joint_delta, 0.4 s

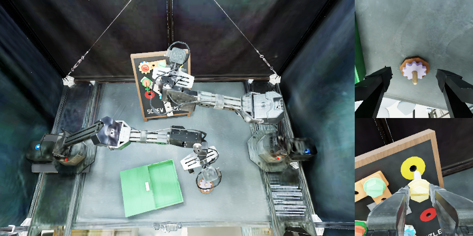R joints -9 25 -32 -62 95 93, 256 -27 317, 87 -17 -47, -25 -96 -11, 23. L joints -4 50 -50 -15 82 62, -95 -122 84, -26 -12 -96, 40 -92 1, 58. Camera -286 -20 962, 44 -1 -90, -1 -100 0

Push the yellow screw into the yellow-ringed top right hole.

R499493499498497499477 L490467475682605506501
